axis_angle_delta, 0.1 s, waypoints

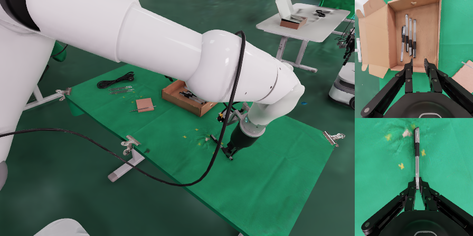R 425 -383 14, 23 31 -92, 92 -38 10, 8. L 578 44 117, 31 -33 -89, -95 -3 -32, 28. Camera -136 -627 663, 58 52 -63, 67 -74 0

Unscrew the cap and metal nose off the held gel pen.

right position: -0.2 2.8 3.1; rotation: -0.86 -0.19 0.47 0.3; gripper: 0.0
left position: -3.8 1.6 4.6; rotation: 0.05 1.00 -0.01 4.4; gripper: 2.8
